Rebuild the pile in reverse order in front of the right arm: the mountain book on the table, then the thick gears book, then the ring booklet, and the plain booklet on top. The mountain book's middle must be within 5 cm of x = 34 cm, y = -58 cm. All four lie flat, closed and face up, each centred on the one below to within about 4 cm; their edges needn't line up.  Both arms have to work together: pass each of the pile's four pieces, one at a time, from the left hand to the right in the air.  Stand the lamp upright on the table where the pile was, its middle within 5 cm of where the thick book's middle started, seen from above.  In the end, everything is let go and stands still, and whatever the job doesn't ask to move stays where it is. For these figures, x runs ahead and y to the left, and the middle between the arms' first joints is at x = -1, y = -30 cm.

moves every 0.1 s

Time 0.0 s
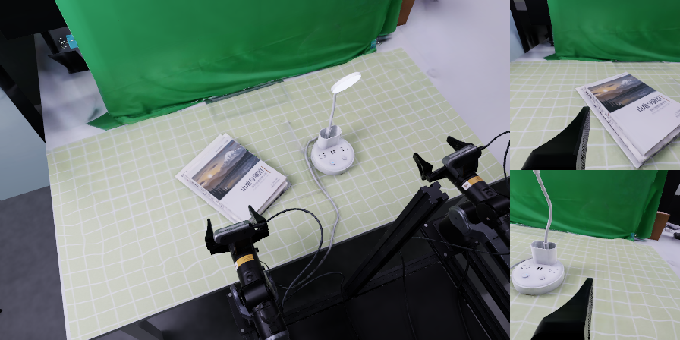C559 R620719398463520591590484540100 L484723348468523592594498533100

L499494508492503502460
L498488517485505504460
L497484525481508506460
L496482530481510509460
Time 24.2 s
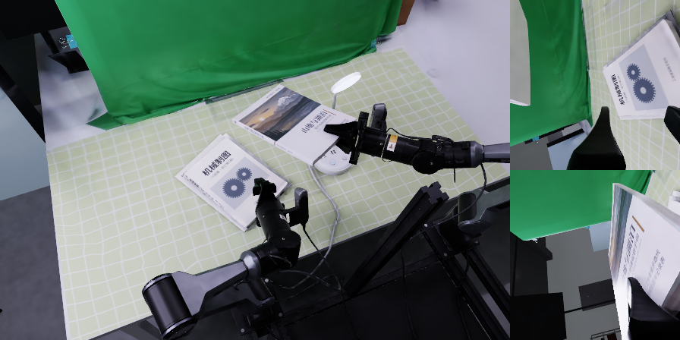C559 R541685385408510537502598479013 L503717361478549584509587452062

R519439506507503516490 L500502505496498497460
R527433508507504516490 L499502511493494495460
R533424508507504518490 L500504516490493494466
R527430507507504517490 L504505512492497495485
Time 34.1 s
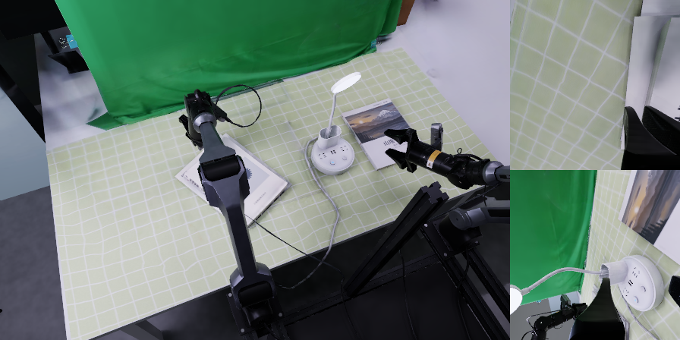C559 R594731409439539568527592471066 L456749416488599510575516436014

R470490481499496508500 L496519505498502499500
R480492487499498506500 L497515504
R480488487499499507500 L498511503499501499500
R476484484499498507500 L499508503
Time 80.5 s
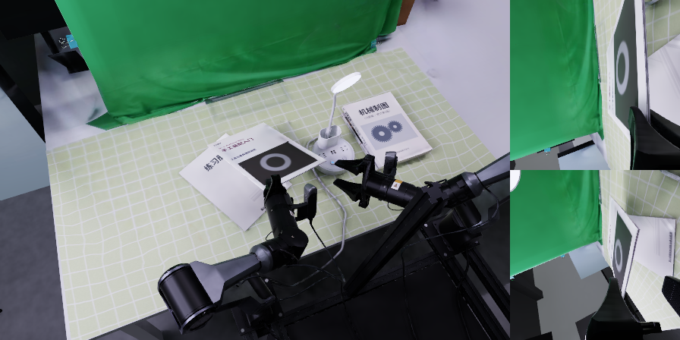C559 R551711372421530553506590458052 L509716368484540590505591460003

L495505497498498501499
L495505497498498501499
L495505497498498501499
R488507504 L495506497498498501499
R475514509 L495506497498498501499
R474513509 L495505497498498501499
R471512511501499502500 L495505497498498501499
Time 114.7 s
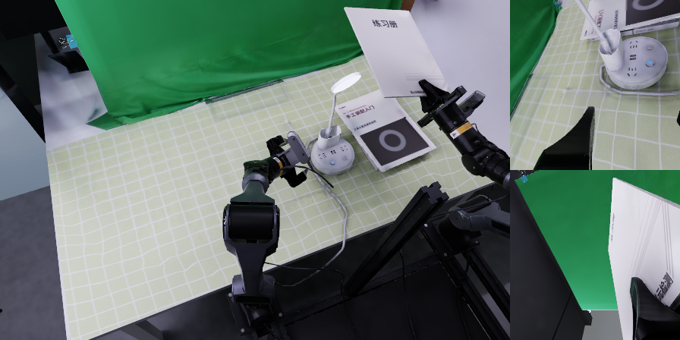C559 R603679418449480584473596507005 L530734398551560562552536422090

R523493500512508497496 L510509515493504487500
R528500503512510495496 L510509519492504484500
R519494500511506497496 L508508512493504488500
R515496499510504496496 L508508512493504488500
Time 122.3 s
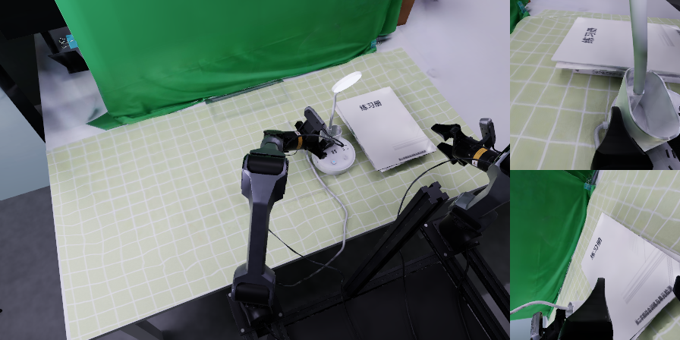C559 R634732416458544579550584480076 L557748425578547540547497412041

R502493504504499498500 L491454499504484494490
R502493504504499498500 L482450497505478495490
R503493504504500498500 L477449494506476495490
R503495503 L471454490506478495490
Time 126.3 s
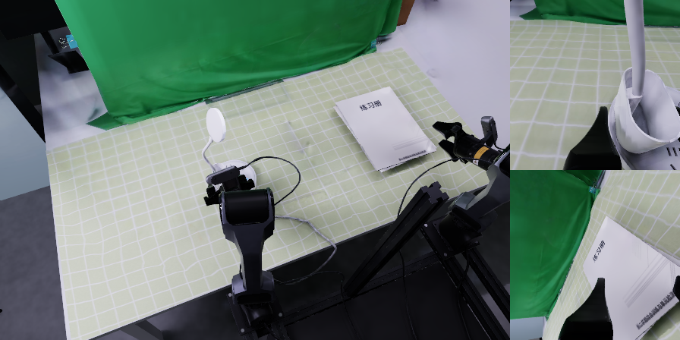C559 R635731418458542581552584483076 L475748388464549579591500542071

L495498501501499502515
L495498501
L495498501
L495498500
L495499500
L495498500
L495498500
L500494489
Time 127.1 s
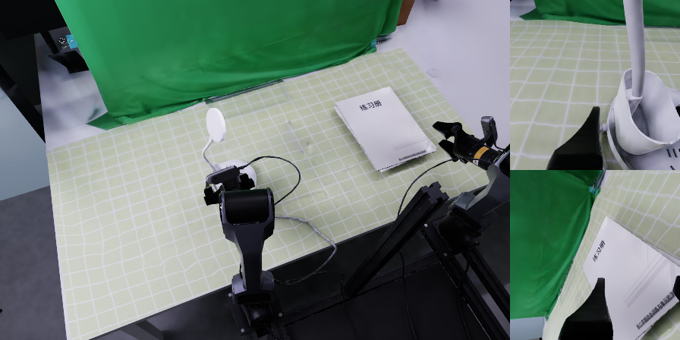C559 R635731418458542581552584483076 L474748388464549579591500542080

L505490479
L508487472
L508488473
L506490476
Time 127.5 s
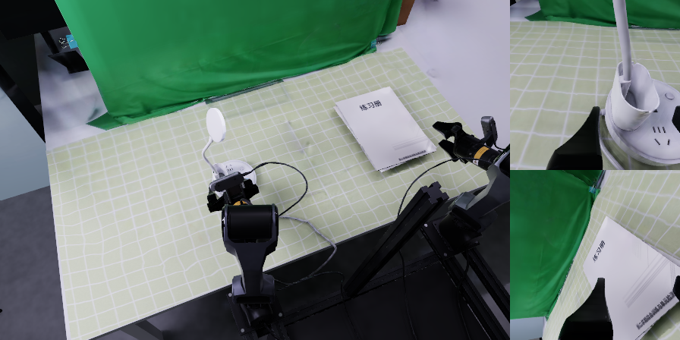C559 R635731418458542581552584483076 L478745381463548579590499543080

L503494484
L501495486
L501495487
L502495487
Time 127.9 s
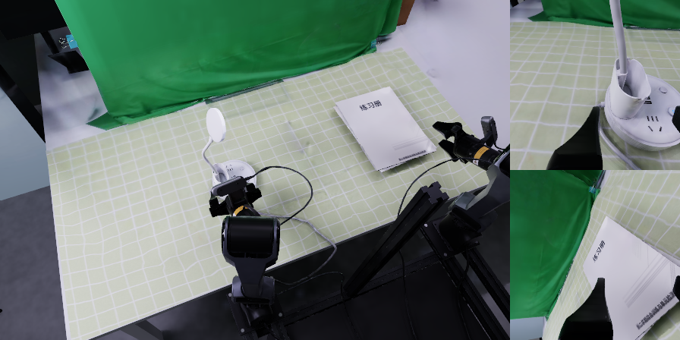C559 R635731418458542581552584483076 L479743377463548579590499543080

L501496488
L501496488
L500496489
L500496489
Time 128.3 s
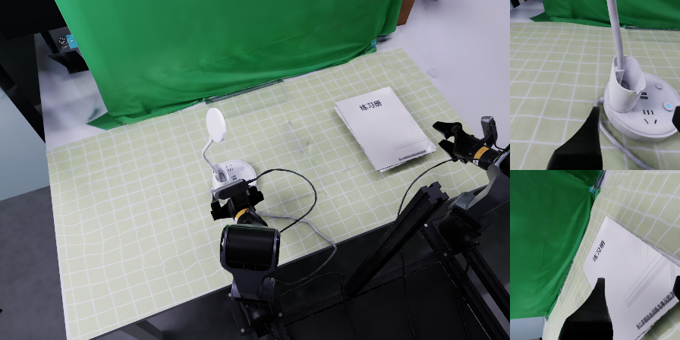C559 R635731418458542581552584483076 L481742375463548579590499543080

L499497491
L499498493
L498499495
L497499496
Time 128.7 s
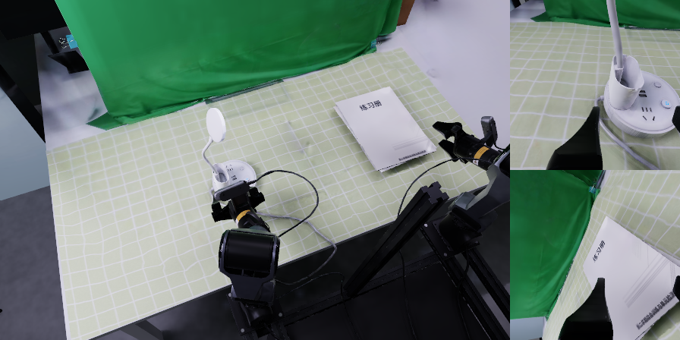C559 R635731418458542581552584483076 L481741373463548579590499543080

L497499496
L497499496
L497499496
L497499497
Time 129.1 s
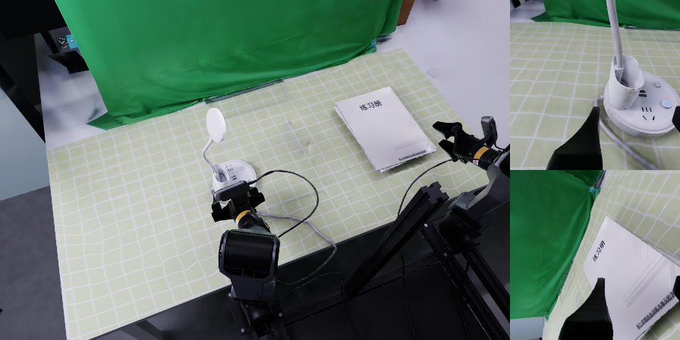C559 R635731418458542581552584483076 L481741373463548579590499543080

L497500497
L497499497
L497499497
L497499496
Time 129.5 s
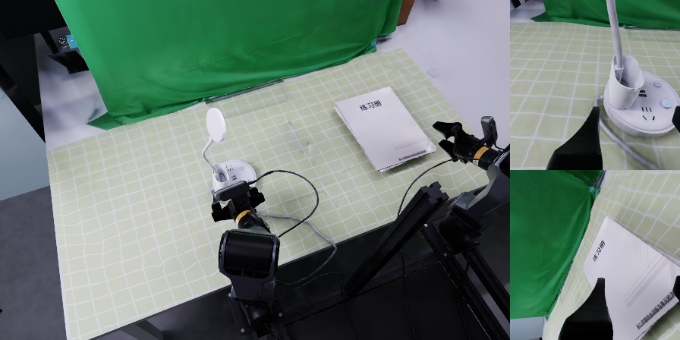C559 R635731418458542581552584483076 L481741373463548579590499543080

L497500497
L497500497
L497499497
L497499496
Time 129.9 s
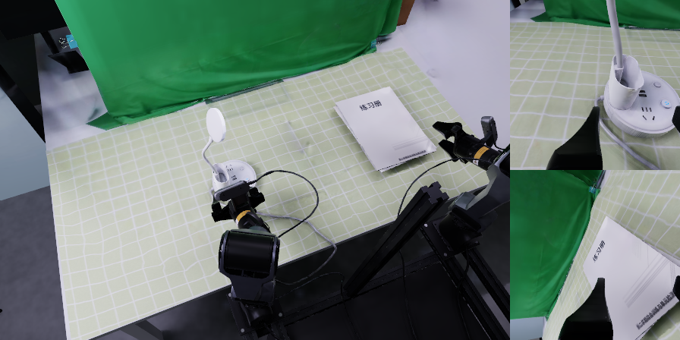C559 R635731418458542581552584483076 L481741373463548579590499543080

L497500497
L497500497
L497499497
L497499497
L497500497
L497500497
L497499497
L497499497
done
